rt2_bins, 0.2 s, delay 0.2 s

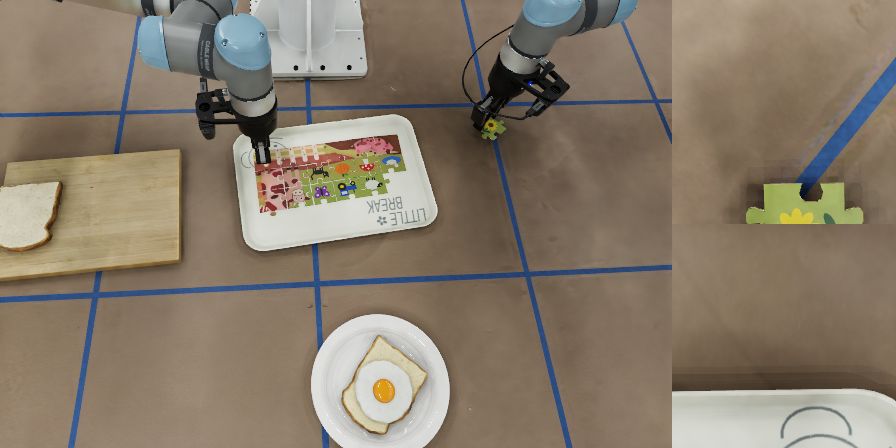R 332 -104 17, 0 0 -100, -99 -10 0, 0. L 268 372 29, 0 0 -100, 62 -79 0, 45. Camera 852 -40 828, -41 8 -91, 8 100 5

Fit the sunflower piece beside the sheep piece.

0 128 128 128 128 128 128 255 128 128 144 128 128 99 158
